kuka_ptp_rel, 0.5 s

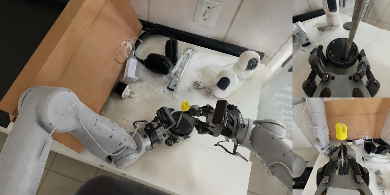R joints 39 -69 -73 -83 -13 -42 -68, 454 -27 208, -3 100 -5, 100 3 0, 5. L joints 162 82 -119 -102 -43 22 57, 480 -28 29, 74 -62 -25, -64 -77 0, 103. Camera 177 -13 904, 37 15 -92, 37 -93 0

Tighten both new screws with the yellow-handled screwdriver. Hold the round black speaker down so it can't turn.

R: PTP_REL {A1 -2.05, A2 -0.63, A3 1.17, A4 4.84, A5 -5.23, A6 -3.70, A7 -3.40}
R: GRIP(0.0)
L: GRIP(61.4)
